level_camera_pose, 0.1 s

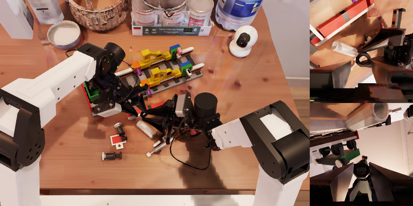R -4 705 306, -97 17 17, -20 -22 -95, 25. L -25 687 311, 60 75 -29, 78 -63 -2, 34. Camera 784, 3 90 44, 100 -3 0
R499676326403517517480478405025 L494672328560575471578437498034

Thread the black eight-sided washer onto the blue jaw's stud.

R499676326403517517480478405013 L492670328560575471577437497034
